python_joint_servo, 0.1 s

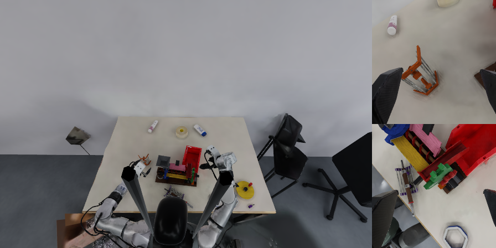R joints -123 -56 87 52 49 63 91, 348 -142 263, 17 60 -78, 68 -64 -35, 82. L joints -63 93 -70 0 -71 -1 -5, 379 236 145, 85 -29 -43, -45 -83 -33, 81. Camera -49 -47 1061, 65 3 -76, 6 -100 1
right.servo_j([-2.141, -0.984, 1.522, 0.907, 0.861, 1.102, 1.592])
right.gripper.move(0.082)
left.servo_j([-1.108, 1.621, -1.226, 0.008, -1.246, -0.021, -0.095])
left.gripper.move(0.081)

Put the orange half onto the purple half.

left.servo_j([-1.013, 1.520, -1.227, 0.105, -1.338, -0.177, 0.057])
left.gripper.move(0.082)
